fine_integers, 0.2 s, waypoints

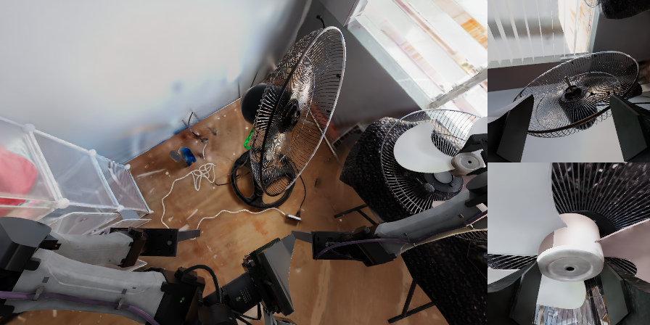R 242 -658 87, -13 -22 -97, -99 1 13, 64. L 18 -82 241, 47 -86 -18, -12 14 -98, 87. Camera 57 -9 726, 27 2 -96, 2 -100 -2
24184,-65799,8695,20521,-20346,982,6414,1826,-8237,24107,-5890,21343,-17915,8700

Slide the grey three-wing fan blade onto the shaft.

23769,-63132,14661,20939,-20431,1272,2307,1830,-8259,24122,-5885,21361,-17910,8700
